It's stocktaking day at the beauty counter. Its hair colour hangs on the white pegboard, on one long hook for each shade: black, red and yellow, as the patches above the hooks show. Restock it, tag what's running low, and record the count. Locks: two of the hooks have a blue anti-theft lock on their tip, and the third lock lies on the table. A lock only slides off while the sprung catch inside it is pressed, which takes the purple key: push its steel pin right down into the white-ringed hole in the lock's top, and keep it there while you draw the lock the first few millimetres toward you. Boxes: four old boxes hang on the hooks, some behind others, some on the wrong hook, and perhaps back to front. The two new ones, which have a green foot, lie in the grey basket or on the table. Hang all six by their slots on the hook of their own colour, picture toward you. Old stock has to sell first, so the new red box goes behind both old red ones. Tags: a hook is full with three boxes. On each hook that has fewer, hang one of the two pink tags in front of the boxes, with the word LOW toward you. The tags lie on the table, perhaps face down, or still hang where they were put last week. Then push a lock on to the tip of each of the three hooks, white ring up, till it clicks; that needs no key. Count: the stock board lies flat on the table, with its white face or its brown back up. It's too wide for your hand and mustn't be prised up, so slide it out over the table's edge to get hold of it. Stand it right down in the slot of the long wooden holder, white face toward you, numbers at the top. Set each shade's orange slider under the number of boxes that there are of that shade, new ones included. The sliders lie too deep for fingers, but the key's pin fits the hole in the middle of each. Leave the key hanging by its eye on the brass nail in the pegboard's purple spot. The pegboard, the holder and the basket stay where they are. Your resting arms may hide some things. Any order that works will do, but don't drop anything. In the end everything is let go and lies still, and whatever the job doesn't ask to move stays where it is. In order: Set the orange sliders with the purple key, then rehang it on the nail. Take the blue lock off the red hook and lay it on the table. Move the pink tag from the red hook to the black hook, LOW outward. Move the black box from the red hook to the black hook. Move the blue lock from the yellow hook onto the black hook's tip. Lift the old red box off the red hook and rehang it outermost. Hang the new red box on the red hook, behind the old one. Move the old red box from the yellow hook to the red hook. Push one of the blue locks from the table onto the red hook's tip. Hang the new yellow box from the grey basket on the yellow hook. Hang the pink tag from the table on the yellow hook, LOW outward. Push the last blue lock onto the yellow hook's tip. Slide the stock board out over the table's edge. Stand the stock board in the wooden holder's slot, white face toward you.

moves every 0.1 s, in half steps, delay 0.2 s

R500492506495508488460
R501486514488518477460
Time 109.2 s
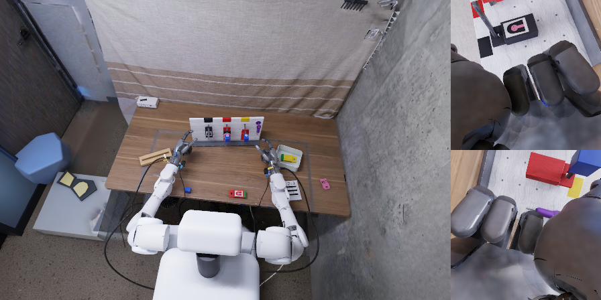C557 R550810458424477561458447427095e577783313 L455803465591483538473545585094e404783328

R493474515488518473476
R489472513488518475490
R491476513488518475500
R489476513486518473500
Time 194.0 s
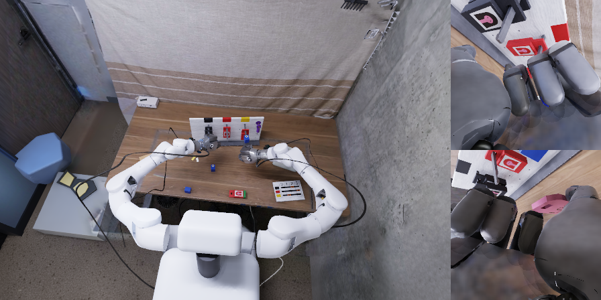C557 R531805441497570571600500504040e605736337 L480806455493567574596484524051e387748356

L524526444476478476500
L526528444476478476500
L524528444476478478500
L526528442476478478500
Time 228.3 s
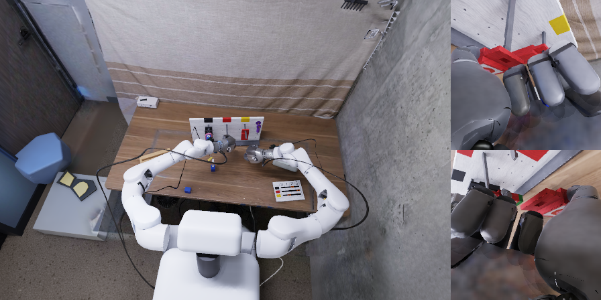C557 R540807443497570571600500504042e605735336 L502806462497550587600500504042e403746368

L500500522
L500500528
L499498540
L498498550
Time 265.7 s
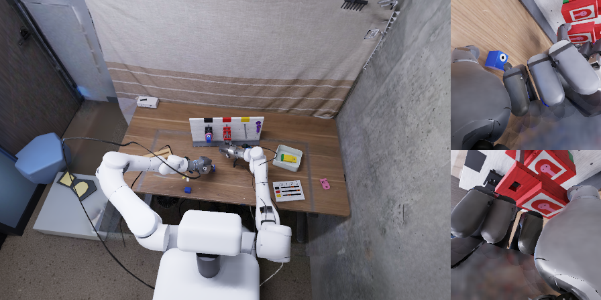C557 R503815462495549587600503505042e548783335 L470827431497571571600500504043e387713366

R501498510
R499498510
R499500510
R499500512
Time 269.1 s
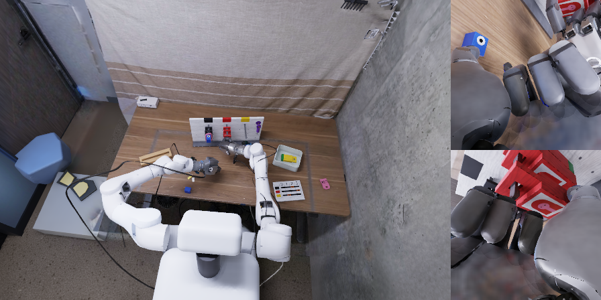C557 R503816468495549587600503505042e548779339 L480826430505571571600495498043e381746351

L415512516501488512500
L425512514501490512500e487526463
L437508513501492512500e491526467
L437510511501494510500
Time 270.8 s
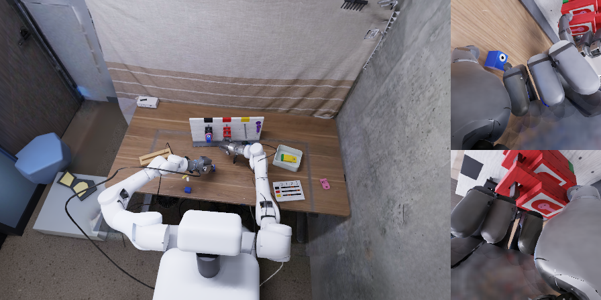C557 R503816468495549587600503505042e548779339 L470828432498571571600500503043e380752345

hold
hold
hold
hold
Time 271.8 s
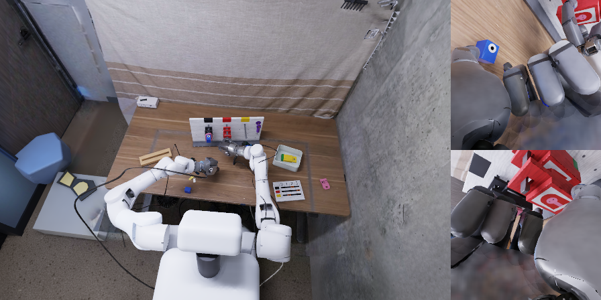C557 R503812464494548587600503505052e548782335 L481830430498571571600500503043e385756347

R527496458492514505500
R551510464487526513500
R566516471483532517500
R570516475481534517500
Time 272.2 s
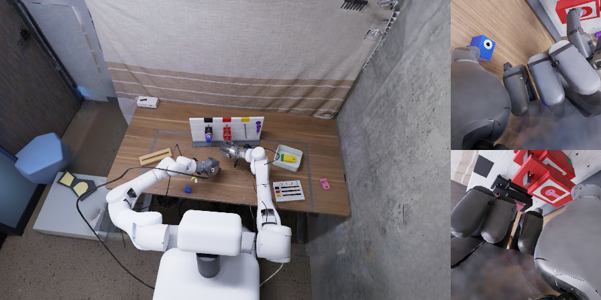C557 R508811457500552585600508496052e548785330 L480830431497571571600500503043e386756348

R568514477483532517500
R569514479483532517500
R571516481481534517500
R569514483483532517500
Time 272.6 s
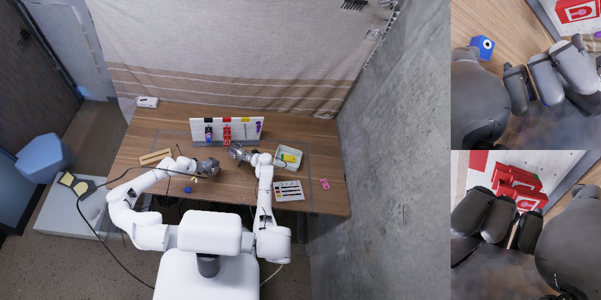C557 R521814453512563577594517471052e544787325 L481830431497571571600500503043e386756348

R569514485483532517500
R571514485481532517500
R569512489481532517500
R570506493483534515500
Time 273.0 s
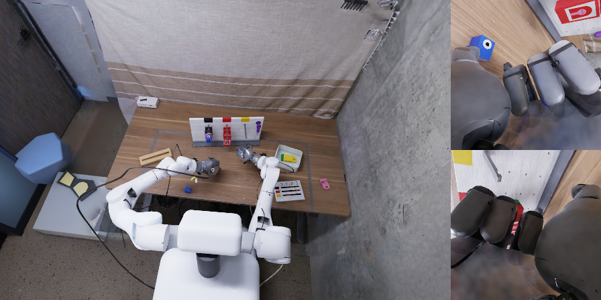C557 R535817449519574564583523448052e539787325 L481830431497571571600500503043e386756348

R570508495483534517500
R570508495485532517500
R574510496483532517500
R572514499481534517500e478466550
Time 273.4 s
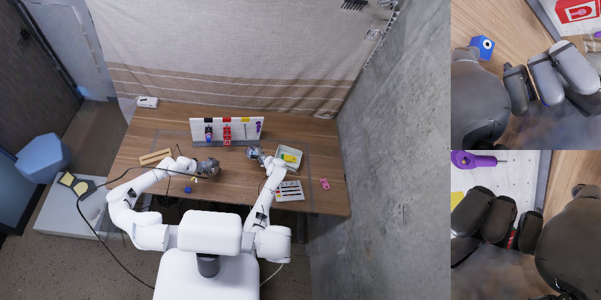C557 R550819448523585548563524426052e534783331 L481830431497571571600500503043e386756348

R570510503483534517500e478460556
R564508503485532519500
R569510505483532519500
R571512505481532517500
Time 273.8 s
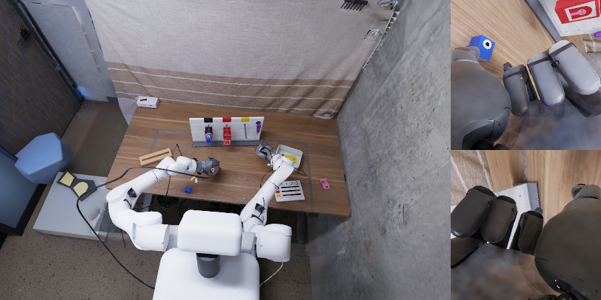C557 R562821448523591534544522413052e531777340 L481830431497571571600500503043e386756348

R567508509483532519500
R561506511486532521500
R563510511483534519500
R563510513483532519500
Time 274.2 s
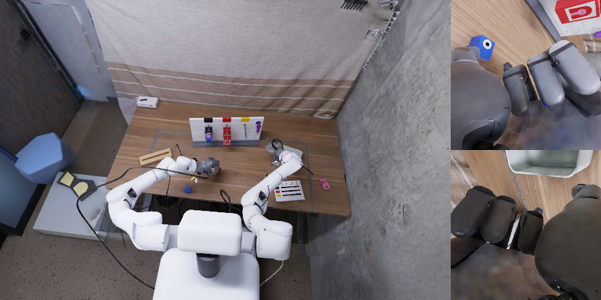C557 R576824449517597517521514403052e533765352 L481830431497571571600500503043e386756348

R555506518487530519500
R551504516489526517500
R537506513491520515500
R519502509497510508500
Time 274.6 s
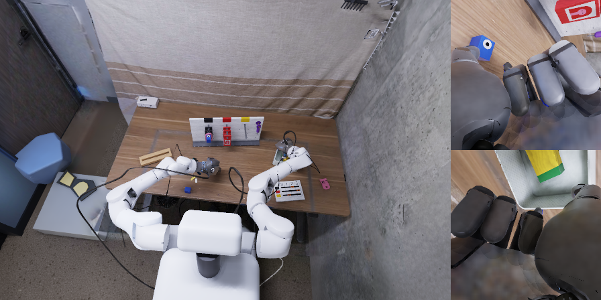C557 R589826451509600503498503400052e539754362 L481830431497571571600500503043e386756348

R515502507496508506500
R519504507494510506500
R523500508496510506500
R515500509496508504500
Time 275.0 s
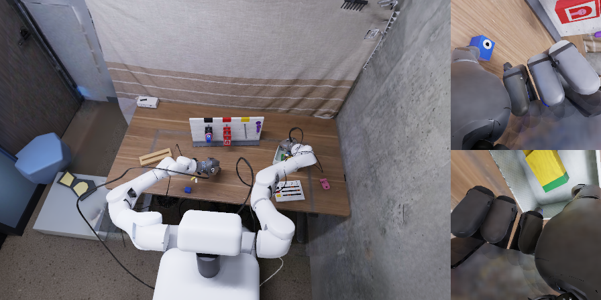C557 R593827453504600498490499400052e545748365 L481830431497571571600500503043e386756348

R513502507496506504500e521476508
R513500507498506504500
R515498507498508506500
R514502505496506504500
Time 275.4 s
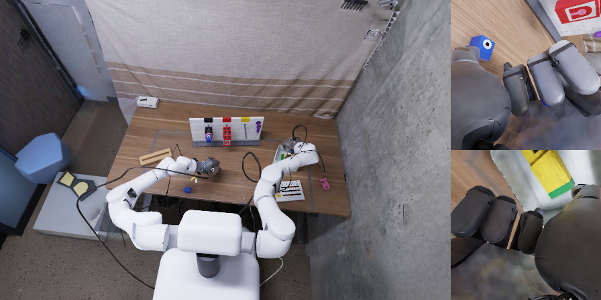C557 R596827454501600496485496401052e549744367 L481830431497571571600500503043e386756348

R510502503
hold
hold
hold
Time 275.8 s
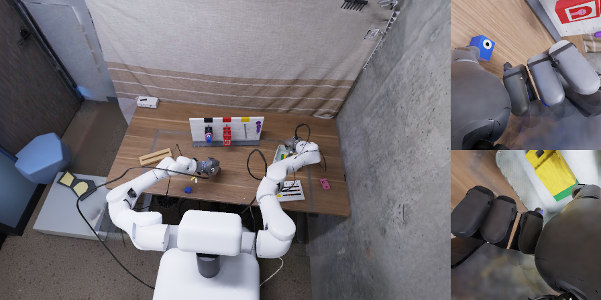C557 R598828455499600494483494402052e553742367 L481830431497571571600500503043e386756348

hold
hold
hold
hold
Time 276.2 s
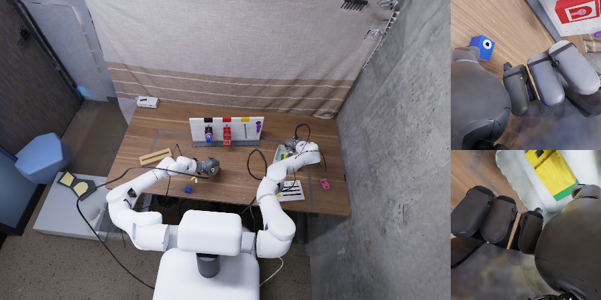C557 R598828455499600494483494402052e553742367 L481830431497571571600500503043e387757348

L501526508
L501552516
L501558510
L500552506
L500540506
L500534504
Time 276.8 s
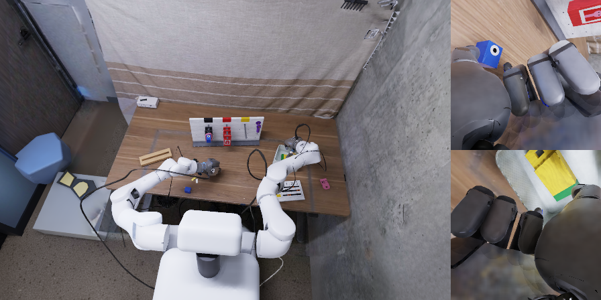C557 R598828455499600494483494402052e553742367 L481839434497570571600500503043e389759349

L500520500
L500510498
L500502498500500500460
L502502498500500500460
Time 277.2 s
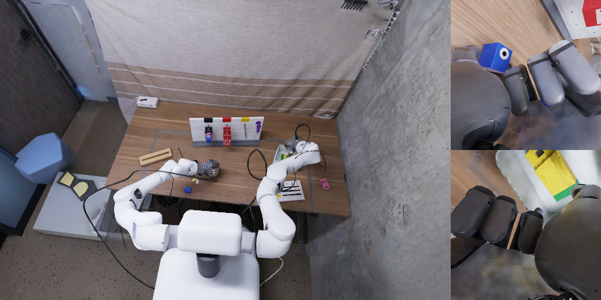C557 R598828455499600494483494402052e553742367 L480843435497571571600500504043e391761349

L502502496500500500480
L500500498500500500480
L500500498500500500480
L500476498
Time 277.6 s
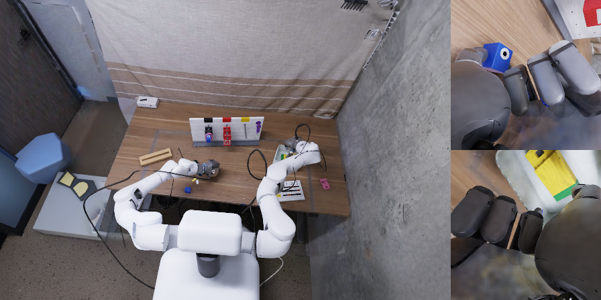C557 R598828455499600494483494402052e553742367 L481843435497570571600500504023e391761349

L500452498
L517424517
L535410534
L553400542
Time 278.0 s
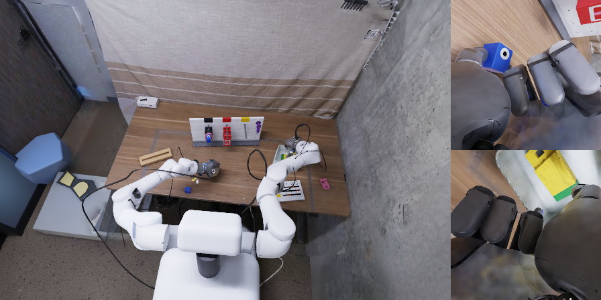C557 R598828455499600494483494402052e553742367 L482835435496571570600501504023e392758352

L561396544
L563394543
L562396546
L562396546
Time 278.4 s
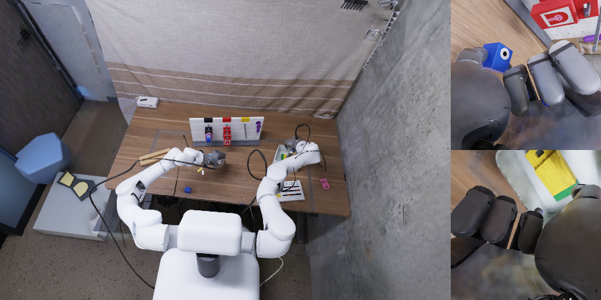C557 R598828455499600494483494402052e553742367 L492819441497571570600501504023e397754359

L562396546
L541430539
L518464533
L500492522
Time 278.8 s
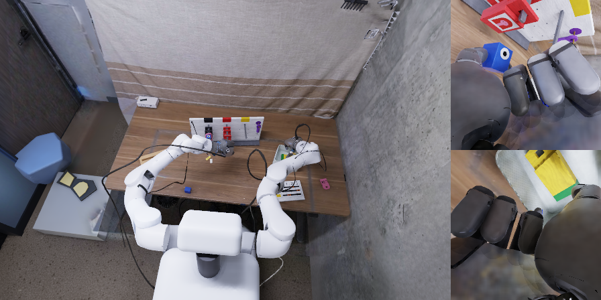C557 R598828455499600494483494402052e553742367 L503802449498570571600500503023e405749367

L499496516
L501496516
L503496516
L503496516
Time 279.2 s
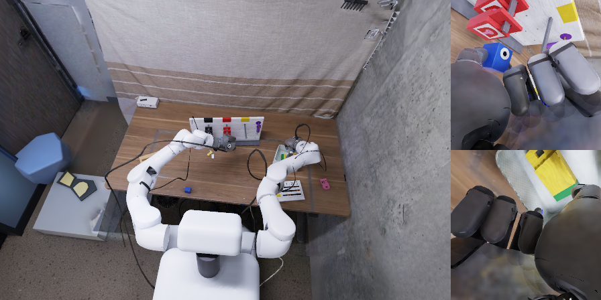C557 R598828455499600494483494402052e553742367 L503801452497571571600500504023e408747370

L503494510
L500496506
hold
hold
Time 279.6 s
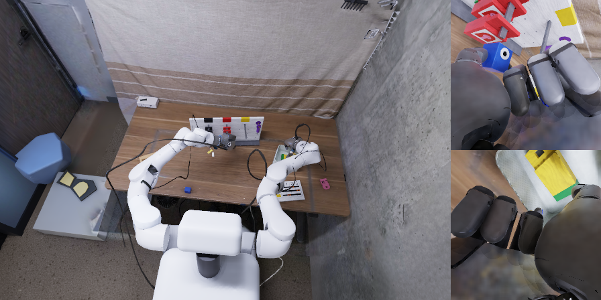C557 R598828455499600494483494402052e553742367 L503801454497571571600501504023e409746371

L502496502
L502496502
hold
hold
hold
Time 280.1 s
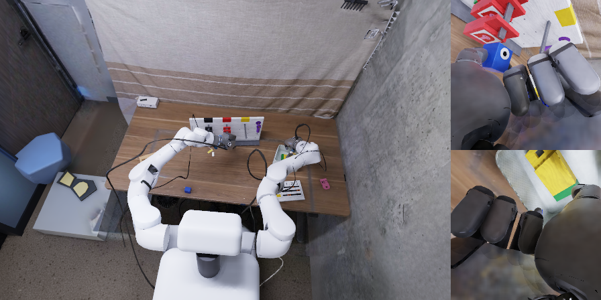C557 R598828455499600494483494402052e553742367 L503800454497570571600500504023e409746371

L500498504
L499498508
L499498510502498498490
L499498510
L497502510
L495502514
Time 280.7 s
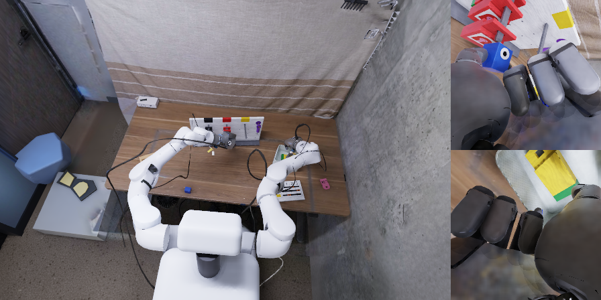C557 R598828455499600494483494402052e553742367 L503800456497570571600499504023e410745371

L499500516
L499498516
L499500518
L500500520
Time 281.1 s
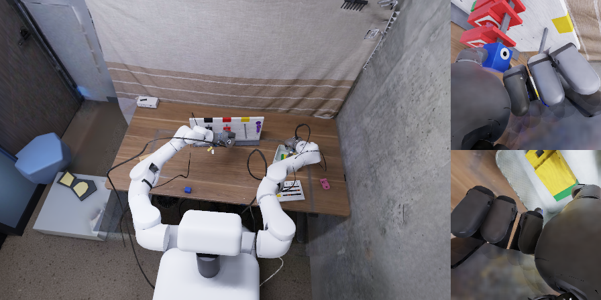C557 R598828455499600494483494402052e553742367 L503800459497570571600499504023e411744372

L499498514
L497498514
L497498516
L499498516
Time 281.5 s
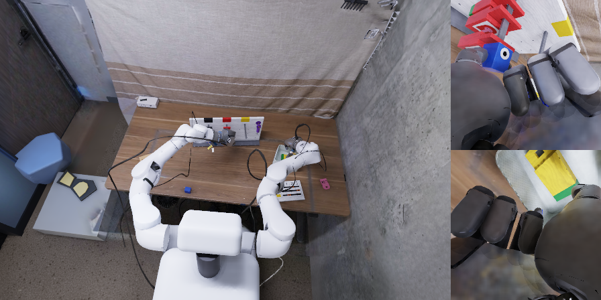C557 R598828455499600494483494402052e553742367 L502801462498570571600499504023e413743373

L499498510
L498498504
L498498502
L498498498
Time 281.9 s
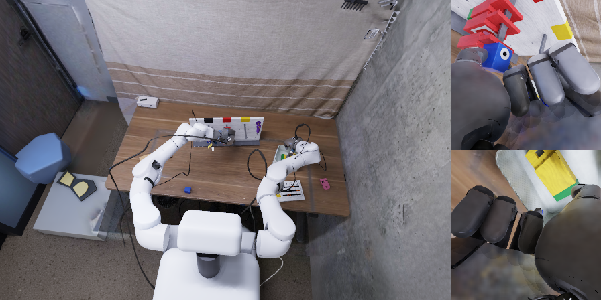C557 R598828455499600494483494402052e553742367 L503801463498570571600499504023e413743374

L498498496
L500498494
L500500494
L500500496
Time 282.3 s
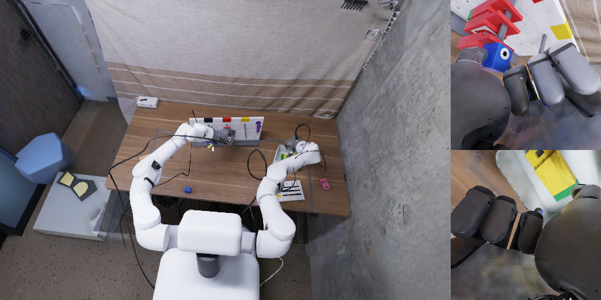C557 R598828455499600494483494402052e553742367 L502800463497570572600500504023e413743373

hold
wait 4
L500500498498500498521
L500500498498500498521
L500500498498502500515
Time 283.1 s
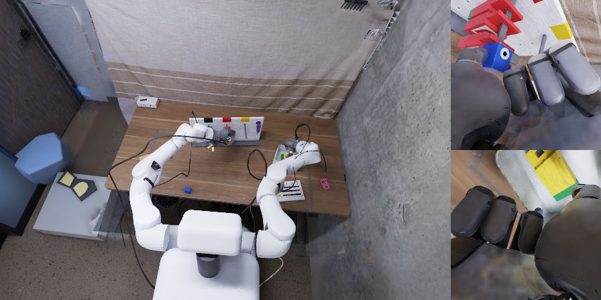C557 R598828455499600494483494402052e553742367 L502800462497570572600499505023e413743373

hold
hold
hold
hold
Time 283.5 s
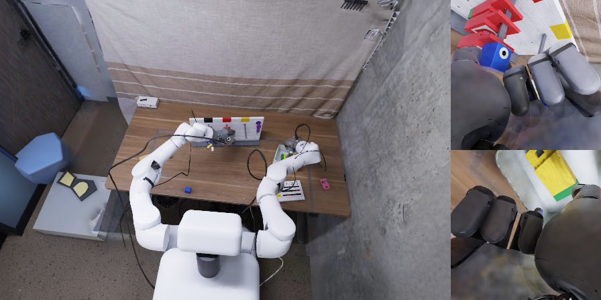C557 R598828455499600494483494402052e553742367 L502800462498570571600499504037e412743373

R498520502 L501486484
R498540502 L502472470
R496552496 L503462466
R496550494 L499464466
R496540498 L504480476515500509518
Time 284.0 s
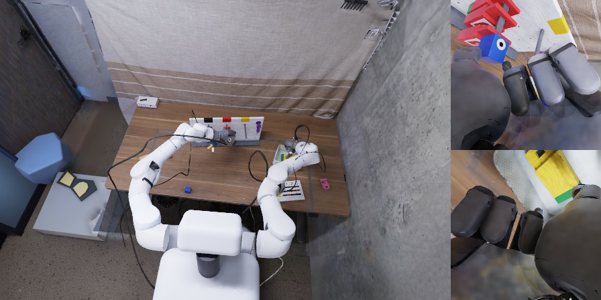C557 R598834455500600495483495402052e555744366 L503795457498571571600500504037e410744372

R496534498 L511496483527500518518
R496532496 L520508476530502520508
R498532496 L522512474528504520500
R498532496 L522510476528504522500
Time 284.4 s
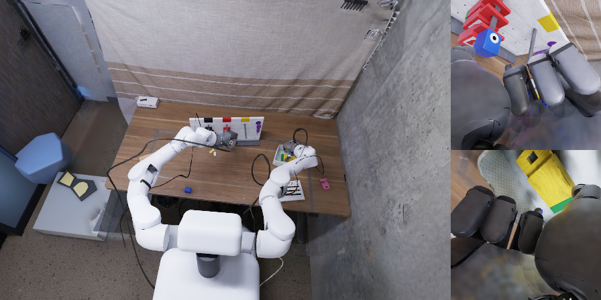C557 R598839456499600495483495402052e558747364 L504793455490558581599509506054e409746371

R498532496 L524510476530504522500
R496522496 L526510474530504522500
R496510496 L524514472528504522500
R498504498500500500460 L524512472528504522500
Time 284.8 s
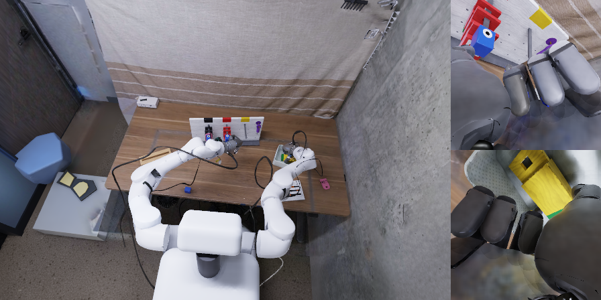C557 R598844455499600495483495402052e561749362 L507794452482533593596525509054e412750370

R498504498500500500460 L524512474528504522500
R498504498500500500461 L524514474528504522500
R498504498500500500461 L522516474528504522500
R498504498500500500461 L522516474528504522500
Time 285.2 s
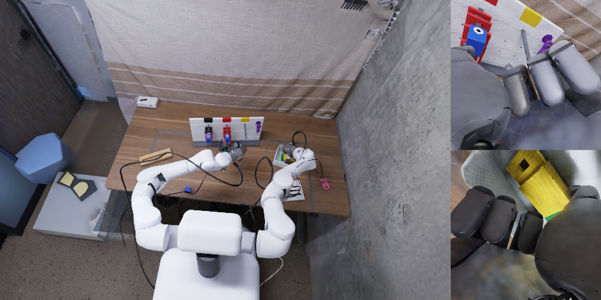C557 R598844455499600495483495402042e561749362 L510794449480512597592536515054e417753369

R498504498 L522516474528504522500
R498502498 L522516474528504524500
L520518476528504524500
R498482498 L520518476528502524500
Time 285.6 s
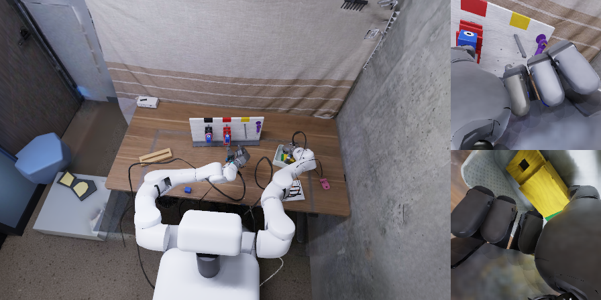C557 R598844455499600495483495402042e560749362 L513795446481487597586546523054e423757368

R498460498 L518518479528502524500
R504442504 L520518478528502524500
R511432509 L519516481528502524500
R511436507 L518516479528502524500
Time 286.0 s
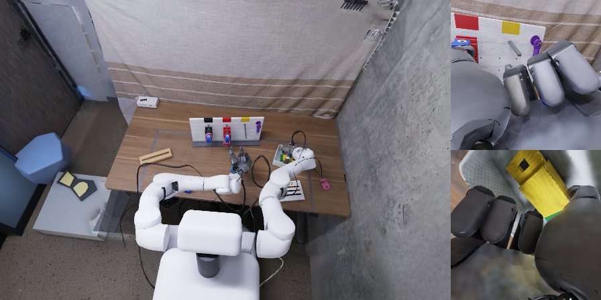C557 R597840454499600494483494402042e556747364 L516796443486463592578553533054e431760366

R507436508e483460519 L519516481528502524500
R508438505e485458519 L517518481526502522500
R503442512 L515514483524502520500
R503456508 L511512487517502515500
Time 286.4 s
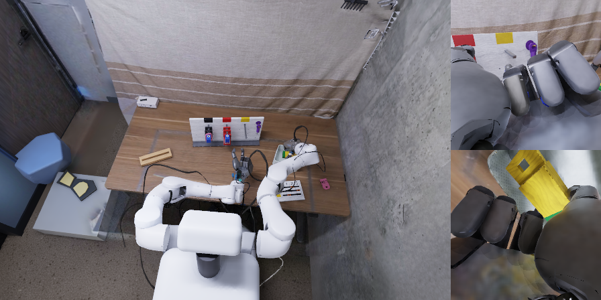C557 R598828454500600494483494402042e552741367 L520797440495442581569557545054e439764363

R504476504 L511512487521502516500
R504486504 L513510485528500520500
R504490504 L509514487515500515500e533500491
R504492504 L511512487513502513500e531498492
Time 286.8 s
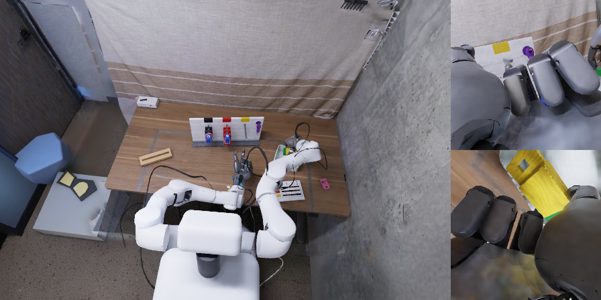C557 R598825455499600494483494402042e551739368 L522798438502430571563556554054e445765361

R502492504 L514496493523502514500
R502492504e502482506 L512502493521502514500
R502494502e502482506 L511512487517500515500
R497492508 L511510487519500517500
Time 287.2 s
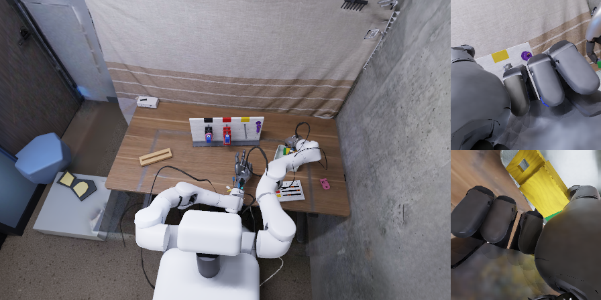C557 R599825454500600493483493402042e551738369 L524799436509422562558555560054e452766357

L511508487519502515500
R502502496 L505508492511502509500
R500502498 L502506496e512498495
Le508494501
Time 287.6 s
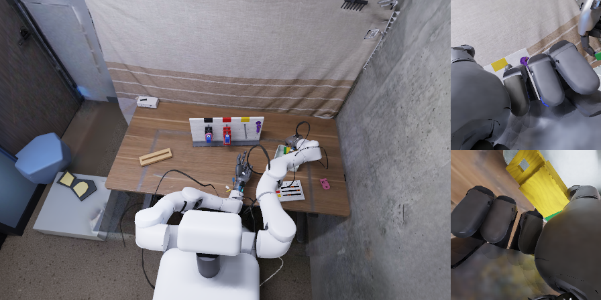C557 R598824455499600494483494402042e551736369 L525800434517417553553553566054e457768353

L504496500
hold
hold
hold
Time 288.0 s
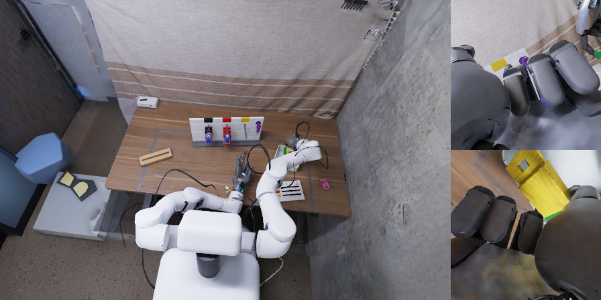C557 R598824455499600495483495402042e552737369 L526800434518417553553553566054e458768353

hold
R501496514506486494490
R502490530513474485490
R506492530512468479490
R506494528510468477490
R508494527512470475490
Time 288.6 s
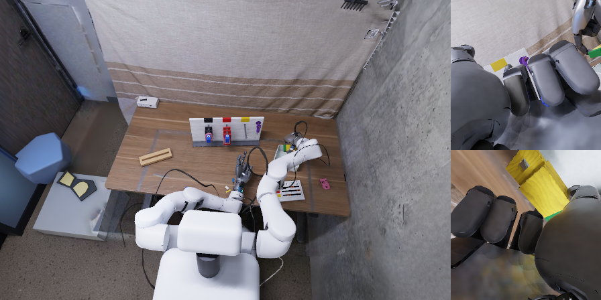C557 R598821462509599505500505400042e553740368 L526800434517417553553553566054e458768353

R504494528514470475490
R504496526512472473490
R506496524512472471490
R500494524514474471490
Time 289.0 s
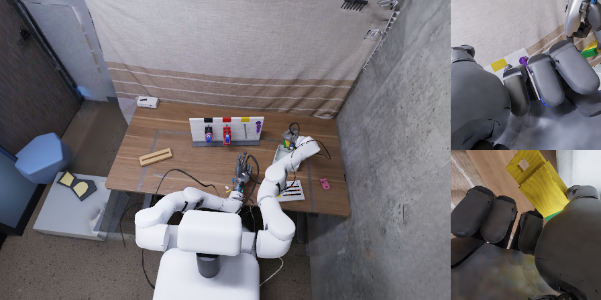C557 R598818468522596517519513403042e553745366 L526800434517417553553553566054e458768353

R501496520514476471490
R497496518514478469490
R495496518514478467490
R491496517514480467490
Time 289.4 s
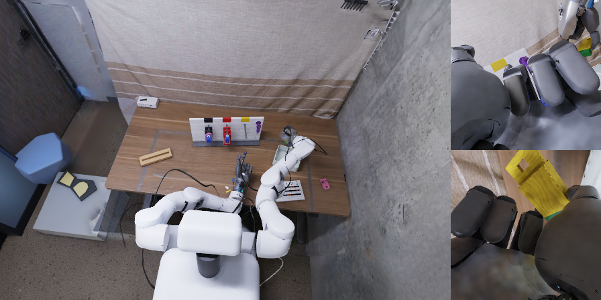C557 R597816474538586534542517411042e549752363 L526800434517417553553553566054e458768353

R491496515514482467490
R489496511514482467490e487558461
R487496509511482465490e495560456
R490498503509482461490
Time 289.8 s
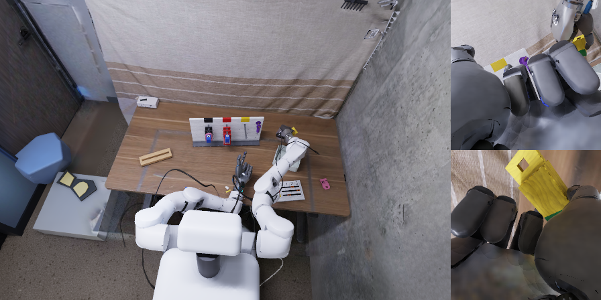C557 R595814478550571549557516419042e545761357 L526800434517417553553553566054e458768353

R484496505511482463490
R484494503511482463490
R480496500509484463490e508550451
R480496498509484465490e518550448
